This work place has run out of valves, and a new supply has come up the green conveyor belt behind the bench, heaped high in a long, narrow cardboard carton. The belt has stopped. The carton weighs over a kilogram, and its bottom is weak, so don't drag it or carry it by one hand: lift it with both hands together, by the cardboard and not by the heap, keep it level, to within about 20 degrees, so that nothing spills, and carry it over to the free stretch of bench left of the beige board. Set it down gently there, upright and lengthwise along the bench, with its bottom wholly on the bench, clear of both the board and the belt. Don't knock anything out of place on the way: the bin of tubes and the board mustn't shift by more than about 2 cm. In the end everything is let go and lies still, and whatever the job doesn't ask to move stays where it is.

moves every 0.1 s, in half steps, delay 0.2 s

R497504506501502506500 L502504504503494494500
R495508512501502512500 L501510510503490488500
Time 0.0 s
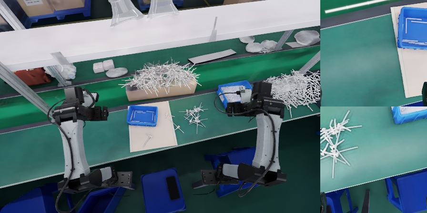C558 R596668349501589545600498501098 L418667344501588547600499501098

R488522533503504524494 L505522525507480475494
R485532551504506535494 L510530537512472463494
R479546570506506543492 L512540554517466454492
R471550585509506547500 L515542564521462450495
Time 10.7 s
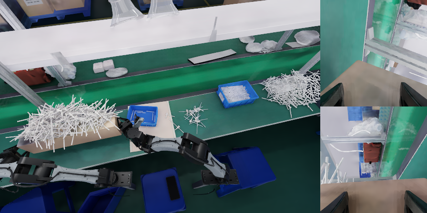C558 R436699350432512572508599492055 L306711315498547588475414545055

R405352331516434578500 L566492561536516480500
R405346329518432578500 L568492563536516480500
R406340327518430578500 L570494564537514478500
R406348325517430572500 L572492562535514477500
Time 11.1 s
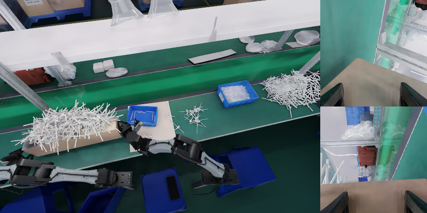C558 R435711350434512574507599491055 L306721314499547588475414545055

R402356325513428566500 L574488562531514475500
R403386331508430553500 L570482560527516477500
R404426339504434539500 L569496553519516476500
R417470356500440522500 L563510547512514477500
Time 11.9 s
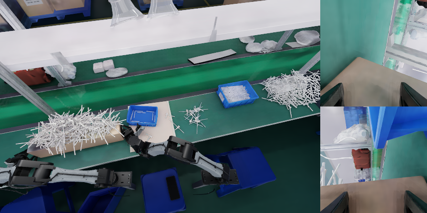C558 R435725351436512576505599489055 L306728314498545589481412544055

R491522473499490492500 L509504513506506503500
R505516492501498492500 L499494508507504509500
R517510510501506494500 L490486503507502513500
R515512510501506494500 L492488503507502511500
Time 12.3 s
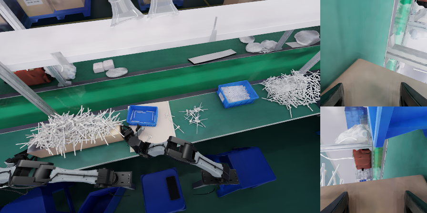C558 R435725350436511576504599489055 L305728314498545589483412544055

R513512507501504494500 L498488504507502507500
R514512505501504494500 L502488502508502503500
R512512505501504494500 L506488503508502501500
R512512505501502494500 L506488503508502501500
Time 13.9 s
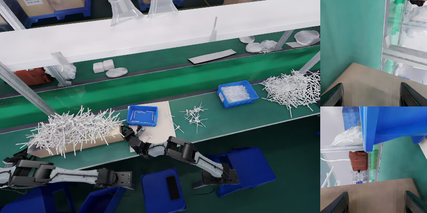C558 R437727350437513577507599489055 L304727315496541591489409540055

R500492500
R519488494 L487498487
R537484488 L477496473
R558466482 L467488454
R567446479503500506500 L468486438498498502500
R550442483503500510500 L484490442
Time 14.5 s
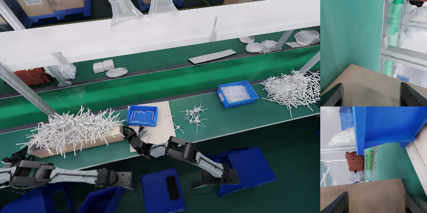C558 R441729349438516577511599488055 L302725314497541591489409540055

R546418487505500515526 L498478441499488494525
R546402487505500515526 L504468444499482492525
R548394485505500511531 L502450446501478494530
R540386486505500513517 L484412444497474510518
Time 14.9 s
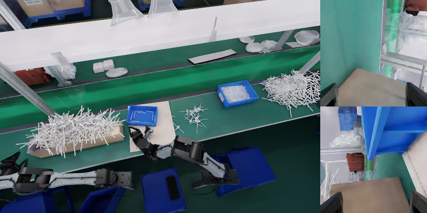C558 R452724346438517577512599487073 L298724304493541591485409540072

R525410493503500508510 L477404455496480518511
R517446496 L479416470496488518500
R508484499 L481446486496494516500
R504506498 L487470493497498510500
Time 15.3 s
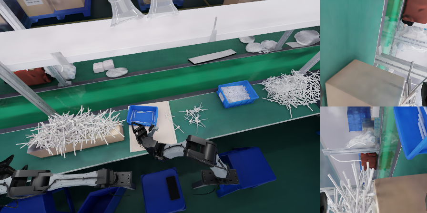C558 R458707344437511577504599490098 L299717297485541590477410537097

R502506498 L492478497497500508500
L492478497497500508500
L492480497497500508500
R500496500 L492482497497500508500
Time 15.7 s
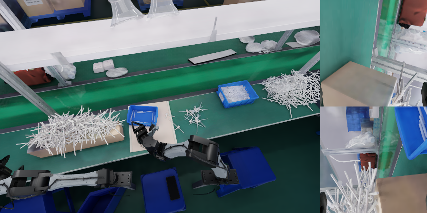C558 R459706344437513577507599489098 L297714296483541590478410537097

R500494500 L494484497497500508500
R500494500 L496488498
R500494500 L498492498
R500494500 L498492498
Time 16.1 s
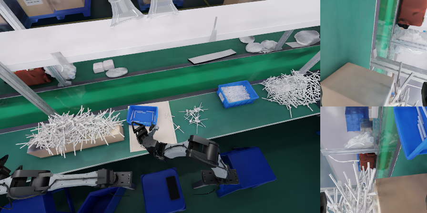C558 R459707344438513577507599489098 L297713296482541589480409537097

L498492498
L498494498
L498494498
L498494498
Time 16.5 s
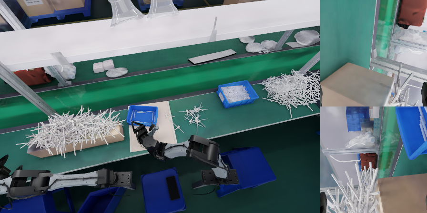C558 R459706344437513577506599489098 L297713296482541589480409537097

L498494498
L498496498
hold
hold
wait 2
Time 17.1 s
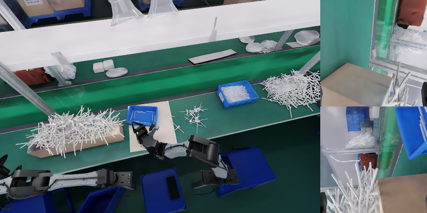C558 R459706344437513577507599489098 L297712296482541589481409538097

hold
hold
hold
hold
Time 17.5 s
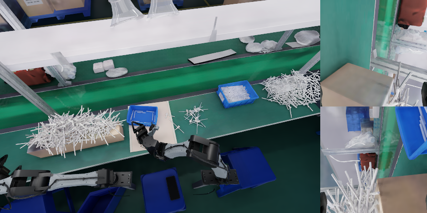C558 R459706344437513577507599489098 L297712296482541589482409538097

hold
hold
hold
hold
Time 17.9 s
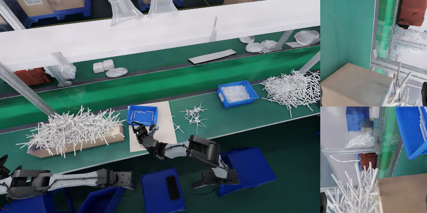C558 R459706344437513577507599489098 L297712296481541589482409538097

hold
hold
hold
hold
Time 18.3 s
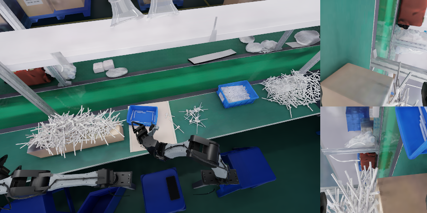C558 R459706344437513577507599489098 L297712296481541589482409538097

done
